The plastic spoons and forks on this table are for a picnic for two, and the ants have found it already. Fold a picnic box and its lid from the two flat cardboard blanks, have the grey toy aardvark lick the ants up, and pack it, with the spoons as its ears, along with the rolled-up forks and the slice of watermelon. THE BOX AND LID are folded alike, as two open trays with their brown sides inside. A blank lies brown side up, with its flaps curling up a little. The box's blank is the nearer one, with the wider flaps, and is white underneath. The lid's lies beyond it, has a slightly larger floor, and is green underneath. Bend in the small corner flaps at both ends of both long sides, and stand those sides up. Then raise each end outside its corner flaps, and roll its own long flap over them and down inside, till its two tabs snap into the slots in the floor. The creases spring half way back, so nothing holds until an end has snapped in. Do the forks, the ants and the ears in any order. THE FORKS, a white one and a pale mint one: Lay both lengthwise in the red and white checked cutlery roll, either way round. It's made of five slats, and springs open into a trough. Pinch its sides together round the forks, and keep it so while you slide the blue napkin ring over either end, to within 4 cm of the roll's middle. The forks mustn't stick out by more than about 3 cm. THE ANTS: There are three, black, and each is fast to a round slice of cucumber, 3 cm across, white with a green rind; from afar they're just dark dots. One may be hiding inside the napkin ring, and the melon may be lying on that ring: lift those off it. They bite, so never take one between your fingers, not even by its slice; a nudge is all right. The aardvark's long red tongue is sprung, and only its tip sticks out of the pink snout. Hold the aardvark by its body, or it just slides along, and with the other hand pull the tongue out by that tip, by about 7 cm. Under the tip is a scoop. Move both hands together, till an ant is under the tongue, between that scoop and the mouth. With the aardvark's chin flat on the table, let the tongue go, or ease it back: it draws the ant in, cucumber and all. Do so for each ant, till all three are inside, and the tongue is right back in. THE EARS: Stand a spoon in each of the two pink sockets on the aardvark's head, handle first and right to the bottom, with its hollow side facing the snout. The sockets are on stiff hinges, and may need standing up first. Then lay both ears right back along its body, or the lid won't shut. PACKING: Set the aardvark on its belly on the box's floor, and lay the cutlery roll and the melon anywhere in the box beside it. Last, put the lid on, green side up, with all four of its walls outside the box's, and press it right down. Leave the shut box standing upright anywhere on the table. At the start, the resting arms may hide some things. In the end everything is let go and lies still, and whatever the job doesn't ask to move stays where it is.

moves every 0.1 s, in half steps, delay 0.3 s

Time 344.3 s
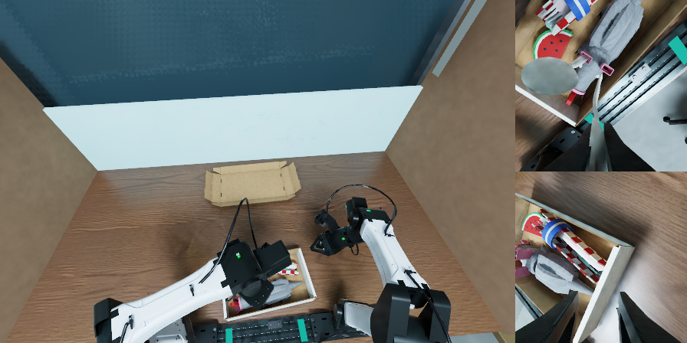C551 R543689312440580505570550551029 L493673275506600501582495443007

R469508478490488515500 L504488506500454500494
R469506478490488515500 L504488506500456500494
R474506480491490513500 L504488504500466500494
R482504482495492511500 L504488506500440500494
R486502484496494509500 L504488506498412499494
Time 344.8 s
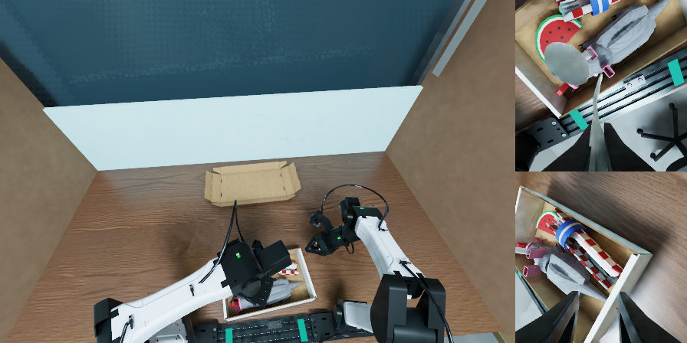C551 R539690312435576500565555552029 L493673275506600501593494465007

R488504483496494507500 L504488506496402498494
R488504483495496506500 L504488506496404498494
R488504483495496506500 L504488506498432499494
R488504483495496506500 L504488506502458501494
R488504483495496506500 L504488506502476501494
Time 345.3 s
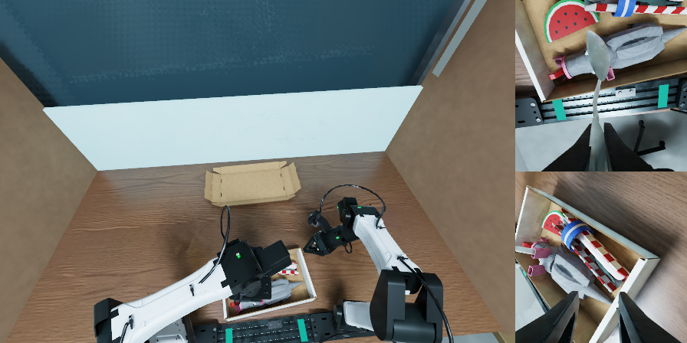C551 R538690312433574498562557553029 L493673276506600501600494504007

R489504481495496506500 L504488506504486500494
R489504481495496506500 L504488506504492500494
R491506482496496504500 L504488506504494500494
R493506483494496504500 L502488505
R493506483494496504500 L502488505
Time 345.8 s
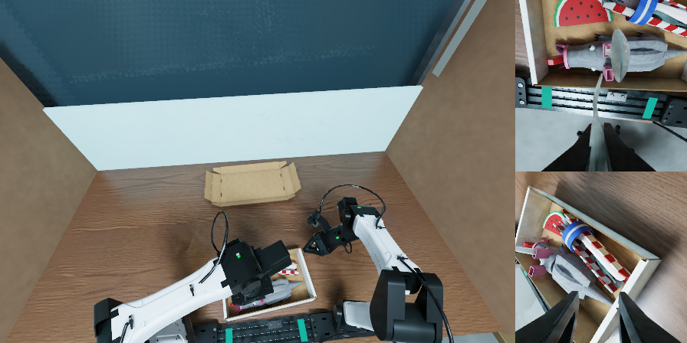C551 R538690312433574498562558553029 L493673275506600500596494526007

R493506483494496504500 L502488505
R494506486496496503500 L502488505
R494506486496496503500 L502488505
R495506487 L502488505
R495506487 L502488505
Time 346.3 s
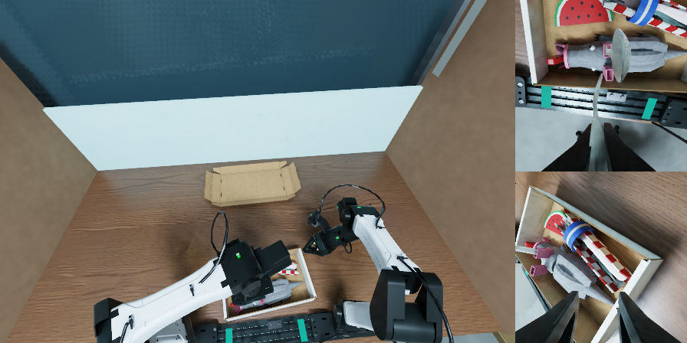C551 R537690311433574497561558553029 L493673275506600500596494527007

R495506487 L504488506
R495506487 L501494507
R495506487 L499498506
R495506487 L498500504
R495504491 L498500504
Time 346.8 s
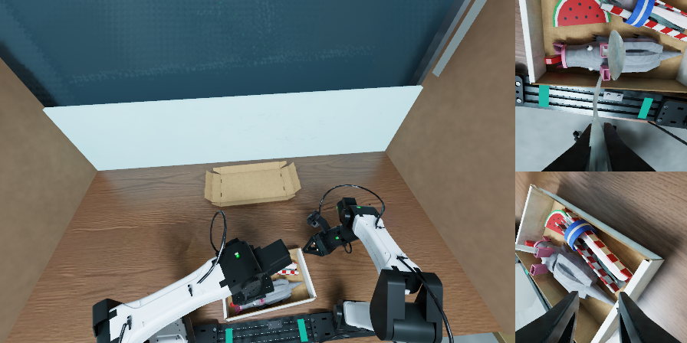C551 R537690311433574497561558554029 L494671276508600501596492528007

R496502494 L498500504
L498500504
L498500504
L500500504
hold
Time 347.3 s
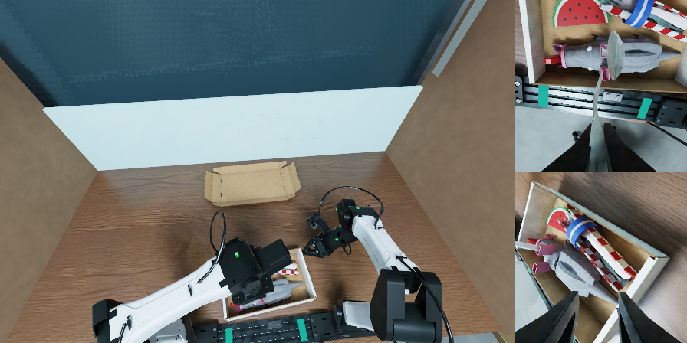C551 R537691310432573495560560553029 L494671276508600502595492529007

hold
hold
hold
L508506497498502504494
L515512492497504505494
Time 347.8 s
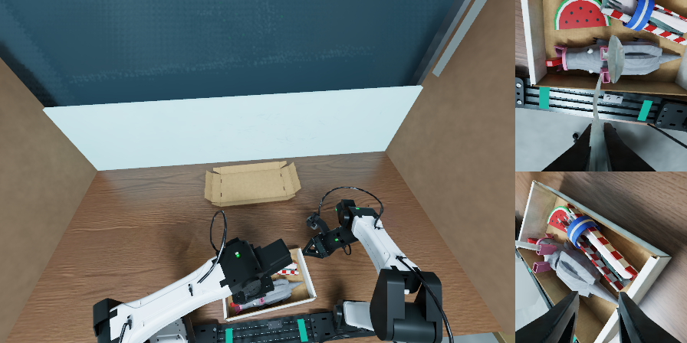C551 R536691309432573495560560553029 L494671276507600503595493529007

L513512491
L512510493
L514508494499500502494
L513508495
L513510495
L513508495501500503494
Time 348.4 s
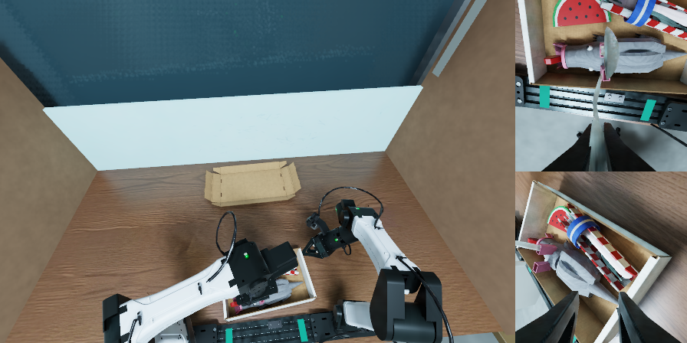C551 R536691309432573495560560553029 L496673275503600501596497527007

L513508495
L512506499
L507502499
L504498502501498498494
L500498504
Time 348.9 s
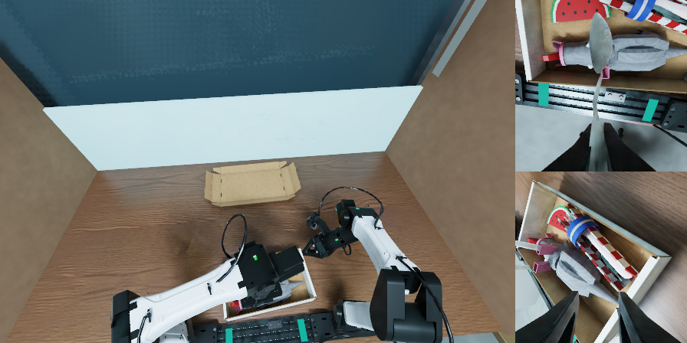C551 R536691309432573495560560553029 L497675274500600500596500527007

L500498504
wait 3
L506502505502498496494
L510504507
L508504506
L504504504
L504508504
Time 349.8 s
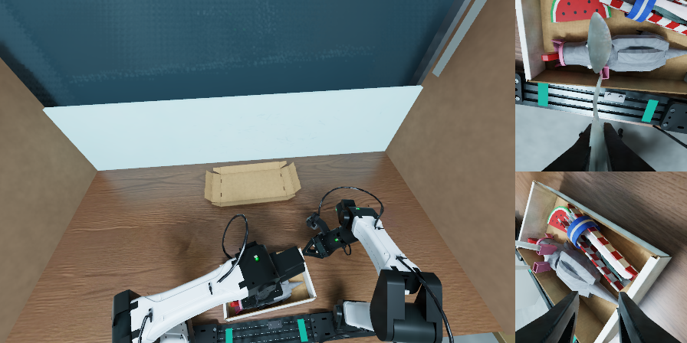C551 R536691309432573495560560553029 L498675274501600501596499528007

L506512505499500502494
L504518504499500506494
L504520504498500508494
L504518504497500505494
L505518503497500505494
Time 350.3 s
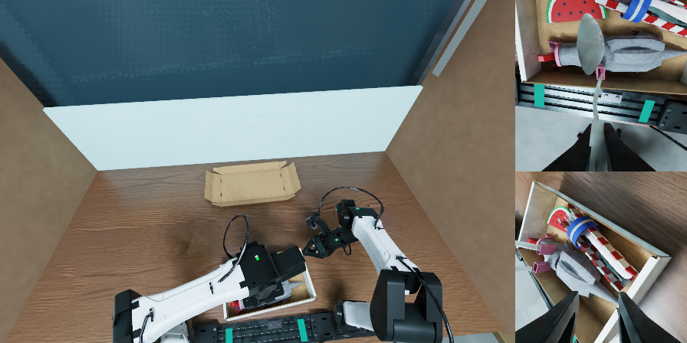C551 R536691309432573495560560553029 L499675275501600501596499528007

L504512502
L504510502
L502504501
L502504501
L502504501
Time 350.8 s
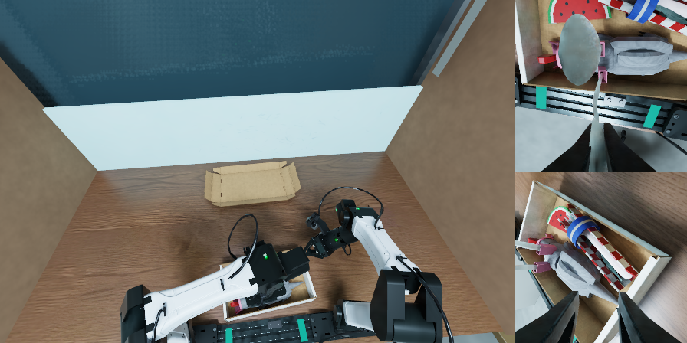C551 R536691309432573495560560553029 L499678275496600499596504528007

L502504501
L502504501
L502504501
L502504501
L500504500
L500504500
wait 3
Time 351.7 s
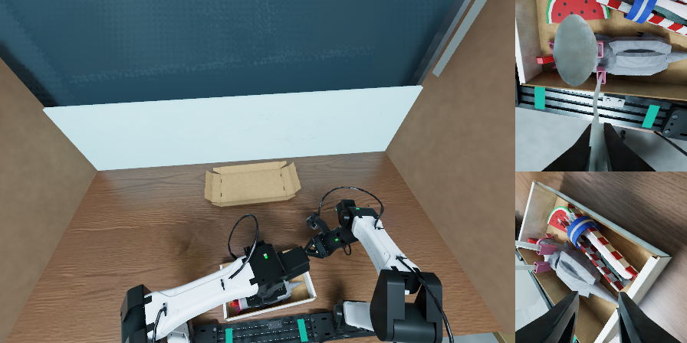C551 R536691309432573495560560553029 L500678275497600500596503528007

hold
L500508500498500504494
L502514501
L502518501496500507494
L502518501496500507494
L500520500496500507494
L500518500496500507494
L500518500496500507494
L502524501496500509494
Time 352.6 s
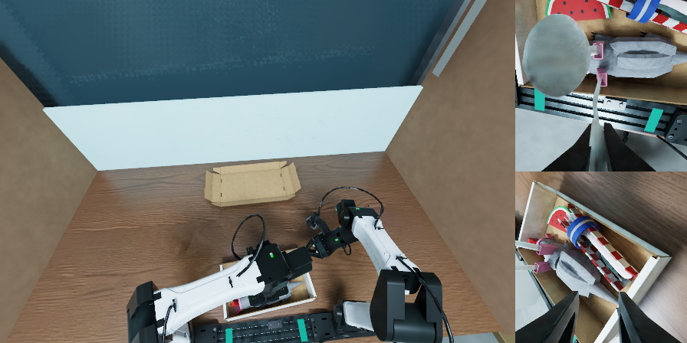C551 R536691309432573495560560553029 L501681276493600498596507528007

L502520501496500507494
L500510500
L498502499500500500530
L498502499500500500530
L496502498499500502520
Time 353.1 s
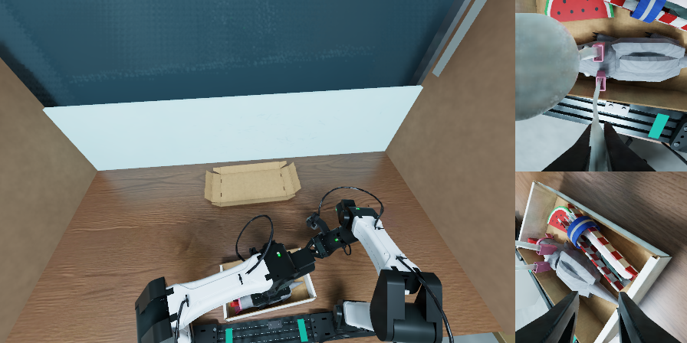C551 R536691309432573495560560553029 L501684276489599496595511528007

L495502497
L496502498
L496502498
L496502498
L495502497
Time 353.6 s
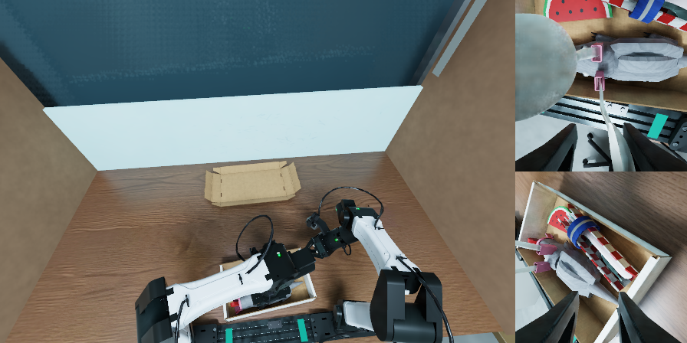C551 R536691309432573495560560553029 L501684276490599497595511528036

L497484483501500498500
L502466470501500494500
L507462450505498485500
L515460434508498475500
L516466427506496479500
L506482425500494491500
L489496445504508502500
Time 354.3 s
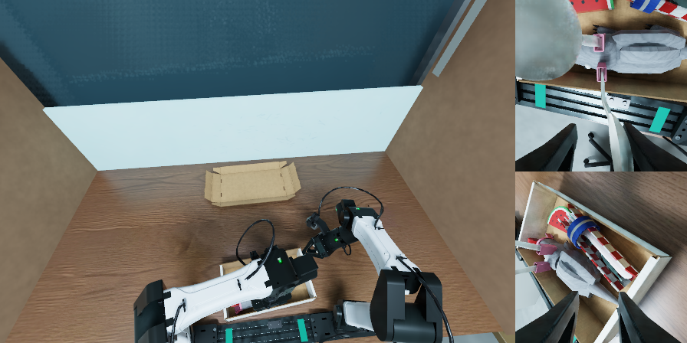C551 R536691309432573495560560553029 L502682272492600498596508527036

L473498464510524503500
L459498480516536504500
L455494487520544501500
L455494491522550500500
L454496493522554500500
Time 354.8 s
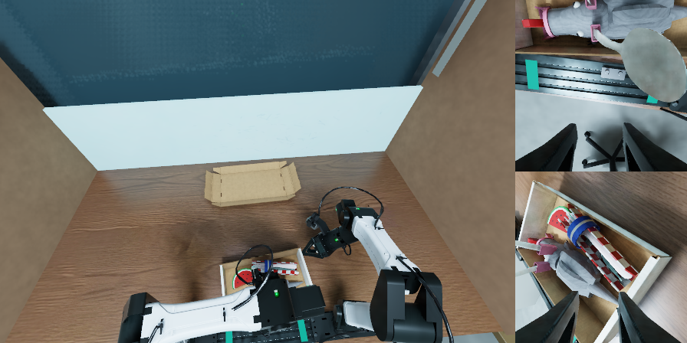C551 R536691309432573495560560553029 L503679260498600502598501520036

L455496496522554500500
L459496497523554498500
L459496502524556496500
L459496506524556496500
L460496514525556495500
